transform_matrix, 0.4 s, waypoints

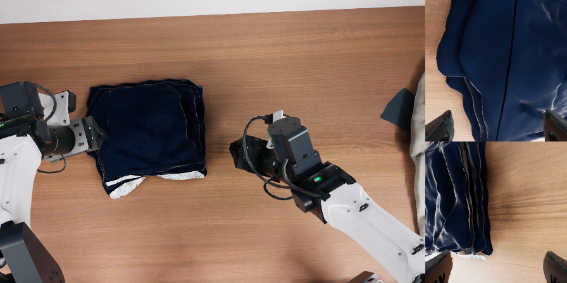R 315 -58 117, 53 45 -72, -6 -83 -56, 68. L 359 286 115, 36 -26 -89, 11 -94 32, 68. Camera 34 23 910, 36 -1 -93, -5 -100 -1
right matrix: 0.844 -0.061 0.532 0.315 -0.342 -0.827 0.447 -0.058 0.412 -0.559 -0.719 0.117; gripper: 0.068
left matrix: 0.926 0.114 0.361 0.359 0.219 -0.940 -0.263 0.286 0.309 0.322 -0.895 0.115; gripper: 0.068

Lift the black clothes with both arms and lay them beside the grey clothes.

right matrix: 0.914 -0.086 0.397 0.341 -0.313 -0.772 0.553 -0.008 0.259 -0.630 -0.732 0.116; gripper: 0.063
left matrix: 0.955 -0.078 0.285 0.380 0.122 -0.774 -0.621 0.357 0.269 0.629 -0.730 0.097; gripper: 0.064
